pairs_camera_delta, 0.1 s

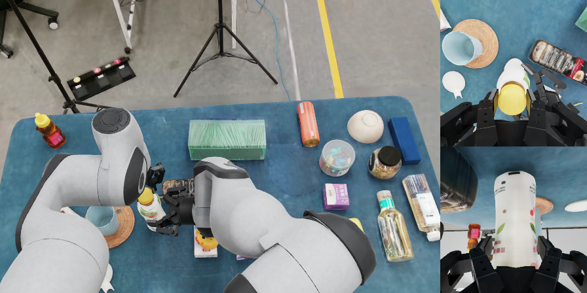R -182 180 1125, -86 8 51, -20 86 -47, 61. L -194 116 1017, 1 50 86, 87 -43 24, 38. Camera 1178, -2 -49 -87

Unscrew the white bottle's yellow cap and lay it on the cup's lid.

R: position x=+3 y=+5 z=+7 rotation rx=-0.6 ry=+0.8 rz=-0.2 grip=-40 | L: position x=+5 y=-4 z=-22 rotation rx=+1.3 ry=+0.4 rz=-0.5 grip=-38
